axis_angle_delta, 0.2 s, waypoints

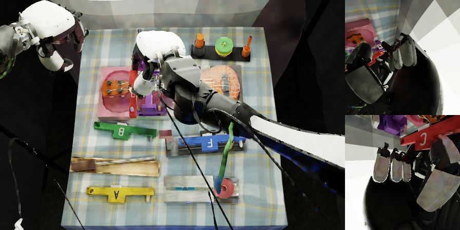R 512 97 126, -9 81 -58, -99 -2 13, 35, tips 41 105 71, 45 48 83, 26 79 3, 39 82 -12, 57 74 -22. L 569 244 123, -21 -45 -87, 91 -42 0, 25, tips 23 -99 80, 24 -51 84, 19 -76 14, 35 -76 4, 52 -75 -7. Camera 151 -9 869, 34 3 -94, 1 -100 -3

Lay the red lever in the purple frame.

right position: 0.4 -0.4 -1.2; rotation: -0.87 0.16 -0.47 0.9; gripper: 0.0; thumb: 0.0 0.0 0.0; index: 0.0 0.0 0.0
left position: 0.0 0.1 0.0; rotation: -0.30 0.14 -0.94 0.4; gripper: 3.1; thumb: 0.0 0.0 0.0; index: 0.0 -0.1 0.0
